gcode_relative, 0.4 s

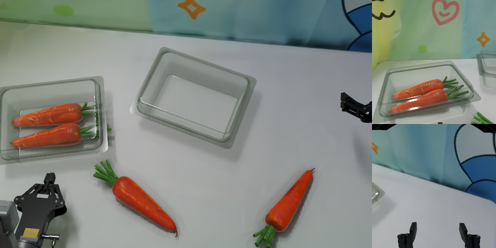R 465 -313 144, 77 24 -59, 27 -96 -4, 70. L 322 268 63, 94 -6 -33, -7 -100 -1, 0. Camera 107 10 836, 39 1 -92, 1 -100 0

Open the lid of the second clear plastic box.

T2 G91 G1 X1.9 Y1.3 Z-11.4 A0.0 B-0.1 C0.2 S0.0
